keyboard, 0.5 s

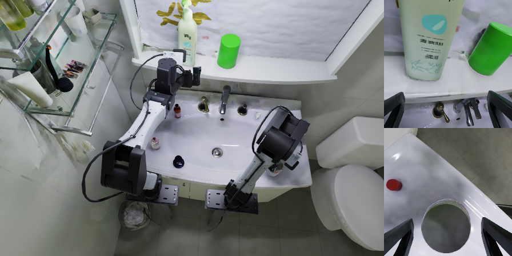R 404 937 326, 34 87 -36, -71 -1 -70, 80. L -8 625 602, 39 31 87, 91 -25 -32, 98. Camera 1031, 1 88 48, 100 -2 0

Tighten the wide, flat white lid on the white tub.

R> a13 r37 w15 k7 q11 j4 L> d57 f102 s69 k32 q7 l11
